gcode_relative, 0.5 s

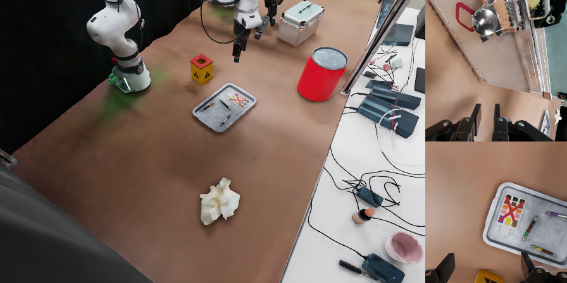R 479 -292 223, 0 0 -100, 15 -99 0, 87. L 417 328 70, 52 -62 -58, 37 -45 81, 20. Camera 841 -1129 868, -29 48 -83, 86 52 0

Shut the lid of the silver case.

T1 G91 G1 X0.0 Y0.0 Z0.0 A0.0 B0.0 C0.0 S87.6
T2 G91 G1 X-15.1 Y-10.7 Z27.9 A0.2 B-0.3 C0.2 S50.3
